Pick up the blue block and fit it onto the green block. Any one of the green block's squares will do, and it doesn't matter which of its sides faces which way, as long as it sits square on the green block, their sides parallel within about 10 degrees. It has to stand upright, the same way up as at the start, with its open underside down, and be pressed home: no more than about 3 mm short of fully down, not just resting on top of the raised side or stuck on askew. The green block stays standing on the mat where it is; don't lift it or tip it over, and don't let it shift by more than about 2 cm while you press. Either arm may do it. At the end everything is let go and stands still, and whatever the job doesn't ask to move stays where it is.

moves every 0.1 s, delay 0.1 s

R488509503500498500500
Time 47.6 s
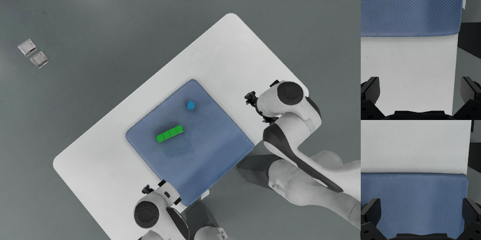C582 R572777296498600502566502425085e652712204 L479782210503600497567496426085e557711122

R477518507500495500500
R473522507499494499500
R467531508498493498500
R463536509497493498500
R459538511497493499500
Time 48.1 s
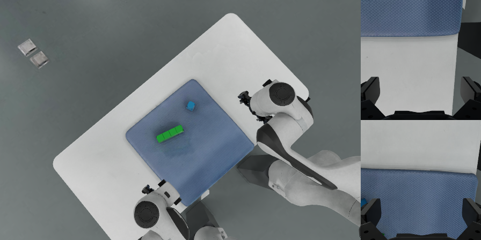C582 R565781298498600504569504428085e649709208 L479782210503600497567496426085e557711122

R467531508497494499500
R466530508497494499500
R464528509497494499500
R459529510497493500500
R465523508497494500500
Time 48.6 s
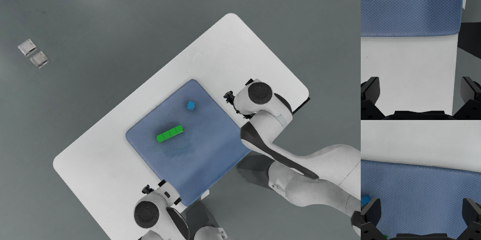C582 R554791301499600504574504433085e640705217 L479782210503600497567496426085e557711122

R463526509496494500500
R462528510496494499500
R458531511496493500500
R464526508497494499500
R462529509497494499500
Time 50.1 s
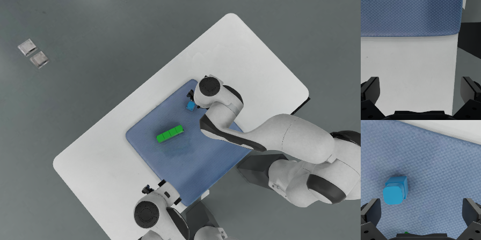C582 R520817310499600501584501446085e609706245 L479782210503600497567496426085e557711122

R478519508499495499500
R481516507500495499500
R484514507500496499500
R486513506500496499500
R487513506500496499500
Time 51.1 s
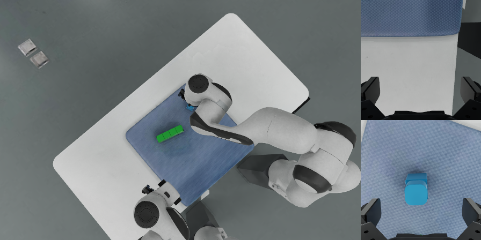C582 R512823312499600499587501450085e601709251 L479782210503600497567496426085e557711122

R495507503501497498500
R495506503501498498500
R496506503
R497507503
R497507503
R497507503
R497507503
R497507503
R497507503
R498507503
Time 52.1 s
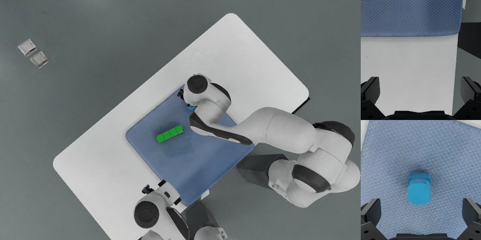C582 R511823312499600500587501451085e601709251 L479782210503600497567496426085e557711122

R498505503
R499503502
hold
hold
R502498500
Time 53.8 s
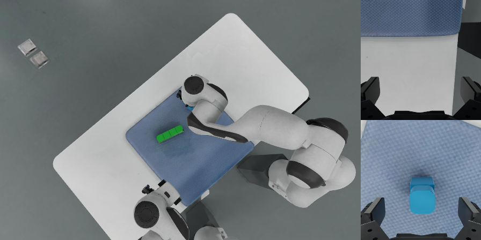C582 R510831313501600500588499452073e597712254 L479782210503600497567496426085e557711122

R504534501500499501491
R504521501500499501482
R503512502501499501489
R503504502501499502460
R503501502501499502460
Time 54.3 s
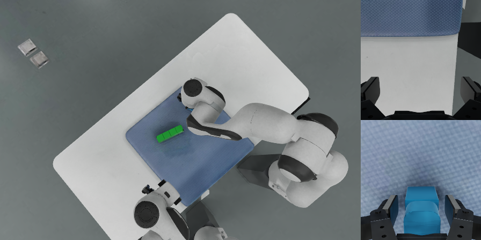C582 R510841313502600499588498453049e593715258 L479782210503600497567496426085e557711122

R503501502501499502460
R504501501501499501467
R504501501501499501470
R504501501501499501470
R504501501501499502470
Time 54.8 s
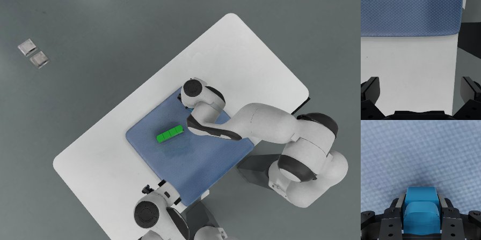C582 R510841313501600499588498453030e593715258 L479782210503600497567496426085e557711122

R504501501
R504501500
R504501500
R504500500
R504494500
R504488500
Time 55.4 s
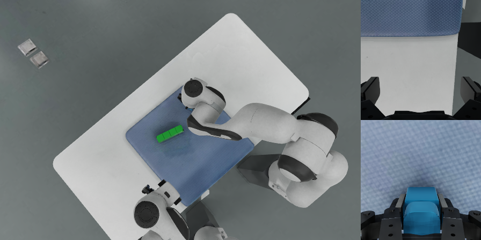C582 R510842314500600500588499453030e593715258 L479782210503600497567496426085e557711122

R504473500
R505458499
R505446498
R505438498
R504452498
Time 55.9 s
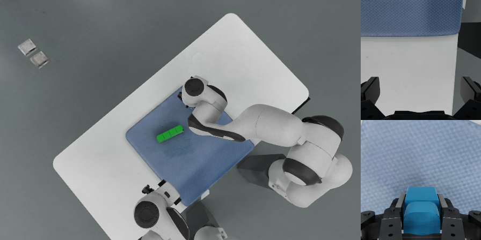C582 R510833314500600501589501454030e596713256 L479782210503600497567496426085e557711122

R503470497
R502488496
R502498496497500499490
R501501497497500500490
R499501498
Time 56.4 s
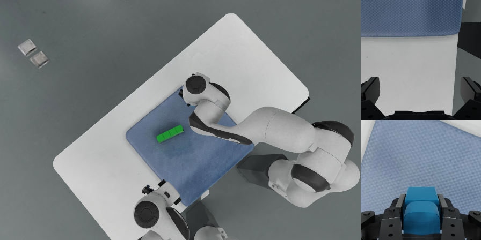C582 R512823314501600502589500454030e600710252 L479782210503600497567496426085e557711122

R498500499
R498500498
R498500498
R497500498
R497500498
R497500498
R497500498
R497500498
R490498487498509501490
R483495477498517501490
R476493467499523500490
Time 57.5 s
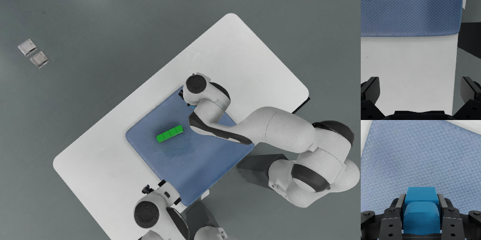C582 R511823313500600500587500451030e600710251 L479782210503600497567496426085e557711122

R471490460500525500490
R475490466500520500490
R475490466500520500490
R476490467500522500490
R481491473500519500490
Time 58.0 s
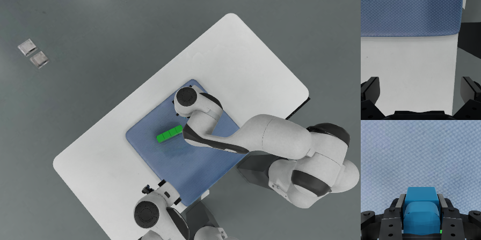C582 R502821300500600499572500431030e599710249 L479782210503600497567496426085e557711122

R479494471500520500490
R479497471500519499490
R479499472500519499490
R483500480501514499490
R485505485501511500490
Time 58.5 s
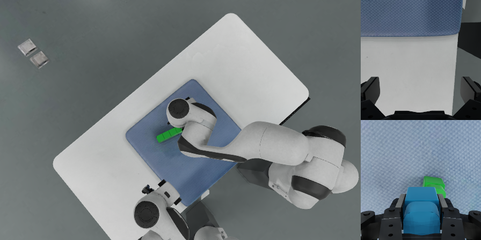C582 R496820289500600499555499417030e597710247 L479782210503600497567496426085e557711122

R487507489501508499490
R488509491501507500490
R488508492501506500490
R487507492502506500490
R487506493502505501490
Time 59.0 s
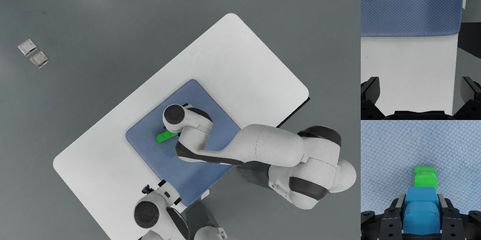C582 R493822285501600498549498413030e595711247 L479782210503600497567496426085e557711122

R487506493502505501490
R487506494502505501490
R488505495502505501490
R489503497503504501490
R490502499503503501490
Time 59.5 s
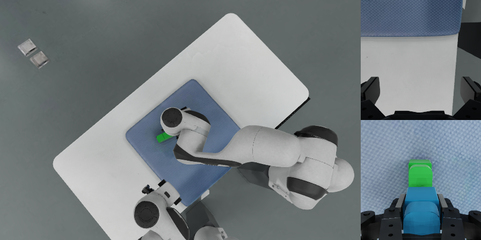C582 R492824282501600498546497411030e594711247 L479782210503600497567496426085e557711122

R492501500503502501490
R492500501503502501490
R493500502503502501490
R493500502503502501490
R493500502503502501490
R493500502503502501490
R493500502503502501490
R494501501503502501490
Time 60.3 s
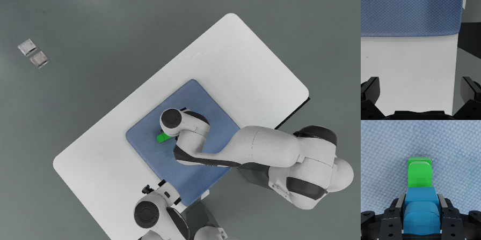C582 R491824281500600498544498410030e593711247 L479782210503600497567496426085e557711122

R496501502
R498501503
R500501504
R501501505
R501501505
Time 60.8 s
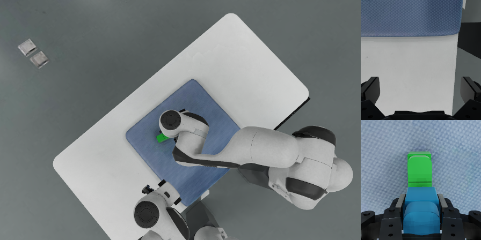C582 R489824281499600498543499410030e593712247 L479782210503600497567496426085e557711122

R501500505
R501500504
R501500504
R501500504
R501500504
R501503503
R501505501501499499490
R501505500
R501504500
R501503501
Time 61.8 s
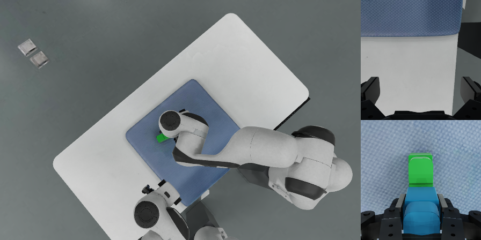C582 R489825281500600499543499410030e592712247 L479782210503600497567496426085e557711122

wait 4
R500502500
R500504500
R500506500
R501507500
R501508500
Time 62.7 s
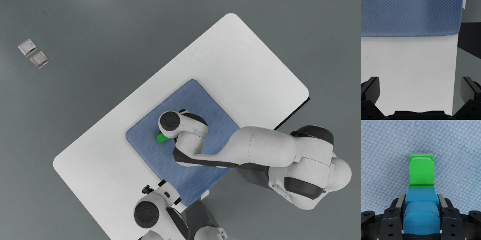C582 R489826281500600500544500410030e591712247 L479782210503600497567496426085e557711122

R501509500
R502509499
R502509499
R502509499
R503509499
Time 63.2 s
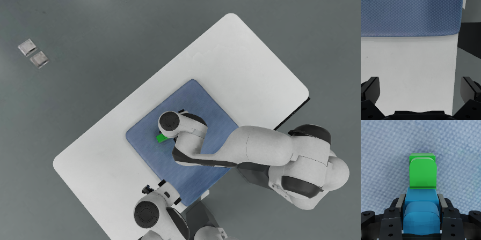C582 R489829281500600500544500410030e590713248 L479782210503600497567496426085e557711122

R503509499
R503508499
R504506499
R504504499
R504502499
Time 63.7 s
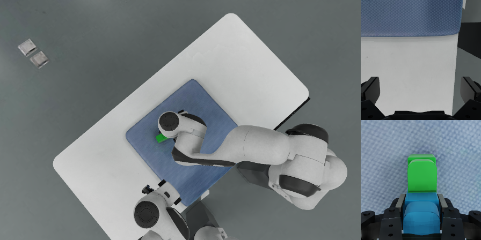C582 R488832281500600499544499410030e589714249 L479782210503600497567496426085e557711122

R504502499
R504502499
R504502499
R504501499
R504501499
R504501499
R504501499
R504500499
R504500499
R504500499
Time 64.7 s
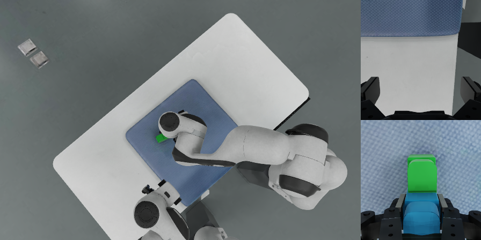C582 R488832281500600500544500410030e589714249 L479782210503600497567496426085e557711122

R504500499500500500530
R504500499500500500530
R504500499500500499530
R503499500500500499523
R500496500500500500510
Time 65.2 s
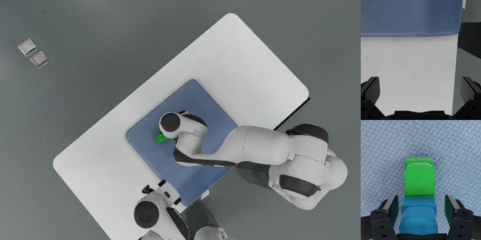C582 R490833281500600500544500410055e589714249 L479782210503600497567496426085e557711122

R498494500
R498494500
R498494500
R498494500
R498494500
R498494500
R498494500
R498486500500500500515
R499478500500500500515
R499463500500500500520
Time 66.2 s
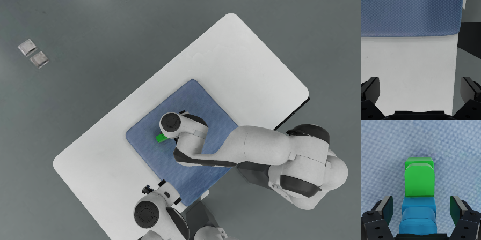C582 R489832281500600500544500410067e590713248 L479782210503600497567496426085e557711122

R500451499499500499508
R500443498499500499510
R500441497498500499505
R499458496
R499477495497500499500
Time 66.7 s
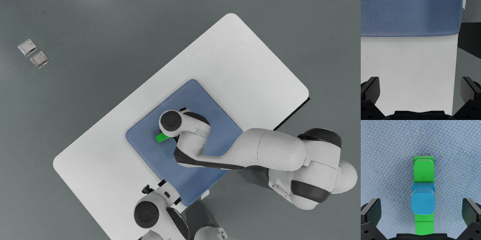C582 R490815283499600503543503410085e596710245 L479782210503600497567496426085e557711122

R498494494496500499500
R498503494496500498500
R497505494496500498500
R497505494496500499500
R496505494496500499500
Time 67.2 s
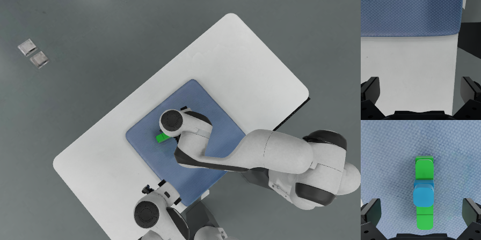C582 R490810283499600504543504410085e598709244 L479782210503600497567496426085e557711122

R496505494496500499500
R496505494496500499500
R496505494496500499500
R496505494496500499500
R496504494496500499500
R496503496496500499500
R496500498
R496498500
R496498500
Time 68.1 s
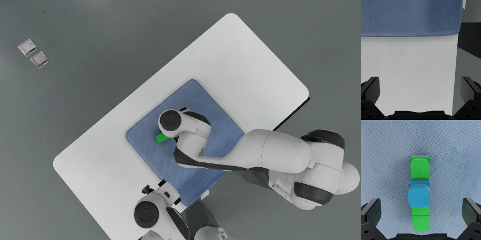C582 R490812281500600501543501410085e597709244 L479782210503600497567496426085e557711122

R496498500
R497498500
R497498500
R497498500
R497498500
R497498500
R497498500
R498499501
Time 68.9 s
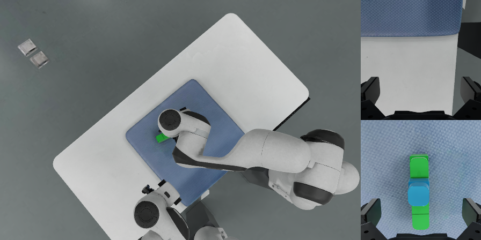C582 R490811281500600500543500410085e597709244 L479782210503600497567496426085e557711122

hold
hold
hold
hold
hold
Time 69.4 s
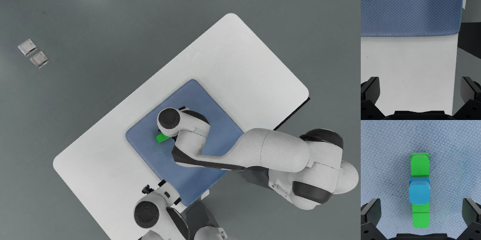C582 R489811281500600500543500410085e597709245 L479782210503600497567496426085e557711122

hold
hold
hold
hold
hold
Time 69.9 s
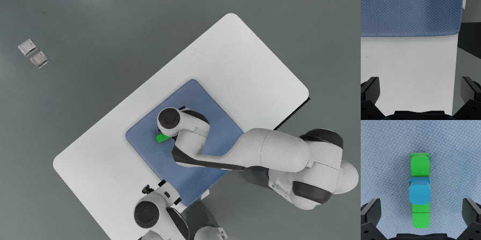C582 R489811281500600500544499410085e597709245 L479782210503600497567496426085e557711122

hold
hold
hold
hold
hold
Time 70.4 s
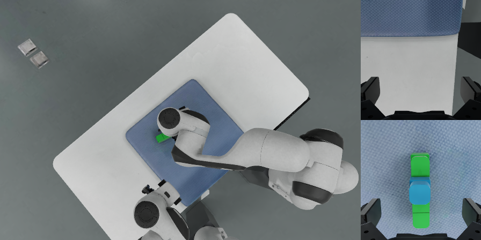C582 R489811281500600500544499410085e597709245 L479782210503600497567496426085e557711122

hold
hold
hold
hold
hold
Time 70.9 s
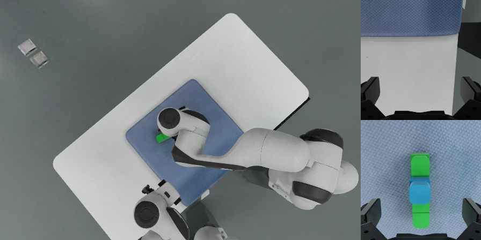C582 R489811281500600500544499410085e597709245 L479782210503600497567496426085e557711122

done
